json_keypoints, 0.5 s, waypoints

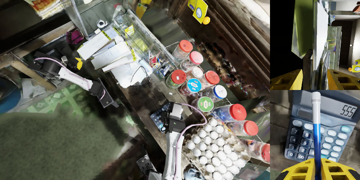R 265 -79 113, 18 5 -98, 35 -94 1, 7. L -11 578 37, 93 30 -22, 21 7 98, 32. Camera 96 18 955, 12 18 -98, 84 -54 0
{"right": {"points": [243.5, -85.3, 230.5, 260.5, -66.1, 112.5, 270.0, -91.6, 112.8]}, "left": {"points": [-123.0, 542.1, 63.3, -6.1, 579.7, 62.7, -16.8, 576.2, 12.0]}}

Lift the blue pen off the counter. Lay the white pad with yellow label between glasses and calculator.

{"right": {"points": [244.5, -84.9, 230.4, 261.7, -67.6, 112.4, 269.5, -88.6, 112.6]}, "left": {"points": [-124.0, 547.9, 63.7, -9.5, 592.3, 67.4, -18.8, 589.5, 15.8]}}
